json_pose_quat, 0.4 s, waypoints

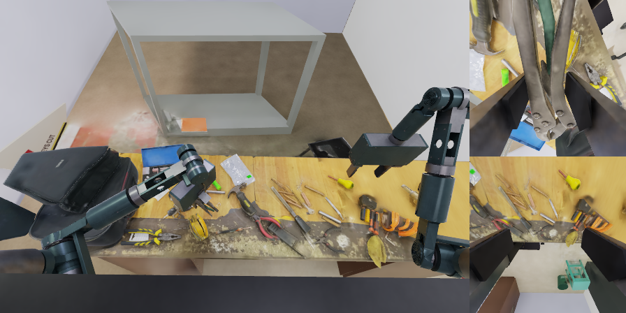R 465 -413 312, -1 1 -100, 2 -100 -1, 80. L 432 107 156, 0 1 -100, -79 62 0, 36. Base. Camera 111 -3 889, 57 -2 -82, 1 -100 3
{"right": {"position": [0.465, -0.413, 0.312], "rotation": [0.005, -1.000, -0.012, 0.007], "gripper": 0.080}, "left": {"position": [0.432, 0.107, 0.156], "rotation": [0.001, -0.439, 0.899, 0.003], "gripper": 0.036}, "base": [0.000, 0.000, 0.000]}

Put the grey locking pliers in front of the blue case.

{"left": {"position": [0.437, 0.215, 0.081], "rotation": [-0.006, -0.436, 0.900, -0.004], "gripper": 0.000}, "base": [0.000, 0.000, -0.001]}
